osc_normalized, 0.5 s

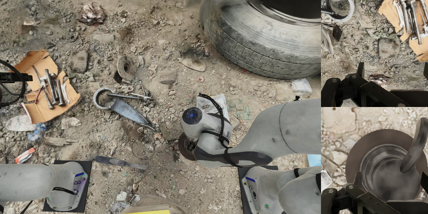R 180 -172 78, -12 -23 -97, -88 47 0, 88. L 350 536 422, 47 -3 -88, -2 100 -4, 88. Camera 58 -2 944, 34 3 -94, 2 -100 -2

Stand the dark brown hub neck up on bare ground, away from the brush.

[0.002, 0.001, 0.001, 0.000, 0.000, 0.000, -1.00, 0.000, 0.000, 0.000, 0.000, 0.000, 0.000, -1.00]
